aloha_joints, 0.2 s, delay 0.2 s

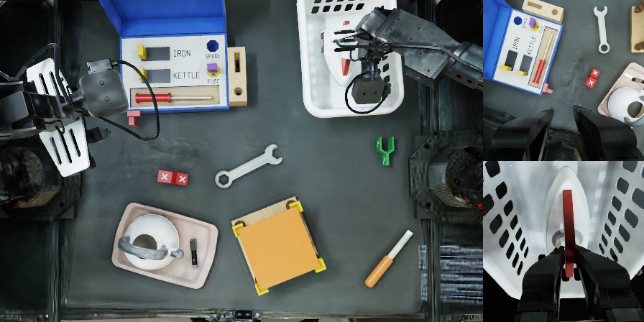R joints -42 0 27 -11 52 -129, 272 -214 108, 24 3 -97, -6 100 2, 10. L joints 18 -26 17 1 85 -3, 83 223 280, 9 -24 -97, -94 -34 0, 21. Camera 0 -2 857, 4 1 -100, 0 -100 -1
[0.309, -0.462, 0.298, 0.017, 1.478, -0.055, 0.33, -0.738, -0.002, 0.464, -0.194, 0.913, -2.245, 0.16]

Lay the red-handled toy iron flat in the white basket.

[0.309, -0.462, 0.298, 0.017, 1.478, -0.055, 0.32, -0.739, 0.020, 0.467, -0.208, 0.895, -2.233, 0.00]
